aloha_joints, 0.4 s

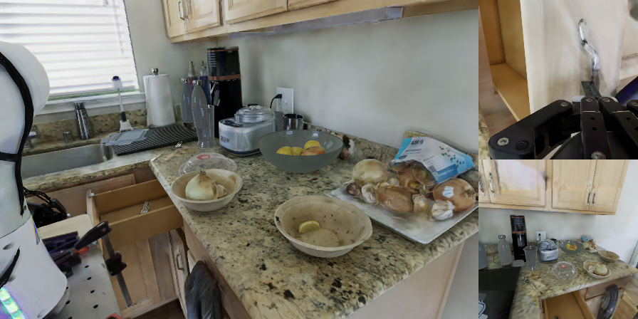R joints 109 64 -7 -101 -60 119 74, 82 506 -98, 86 -7 -50, -49 8 -87, 0. Camera 122 -482 412, 51 78 -37, 83 -56 -5
[1.899, 1.112, -0.126, -1.756, -1.043, 2.069, 1.283, 0.00]

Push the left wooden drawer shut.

[1.892, 1.121, -0.142, -1.750, -1.048, 2.054, 1.239, 0.00]
